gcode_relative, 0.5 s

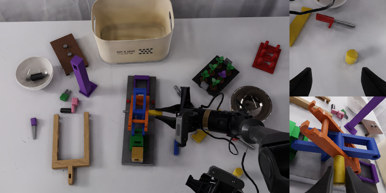R 392 -62 79, 35 84 -41, 83 -7 55, 15. L 198 -214 82, 65 -40 -65, -51 -86 2, 61. Camera -3 -4 968, 45 -1 -89, -3 -100 0

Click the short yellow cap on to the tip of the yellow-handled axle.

T1 G91 G1 X0.0 Y0.0 Z0.0 A0.0 B0.0 C0.0 S0.0
T2 G91 G1 X3.1 Y-23.8 Z-7.9 A0.0 B0.0 C0.0 S60.1
